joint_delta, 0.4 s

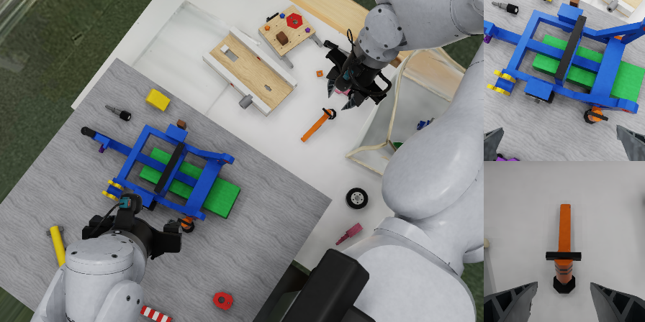R joints -63 -8 0 -76 23 -21 31, 186 -425 88, 8 39 -92, 98 -21 0, 36. L joints 21 -40 -3 -127 -102 59 34, 316 14 321, 21 -36 -91, -86 -50 0, 78. Camera 124 22 1240, 13 -19 -97, -83 -56 0

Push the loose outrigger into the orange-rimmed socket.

R499492498506500499497499
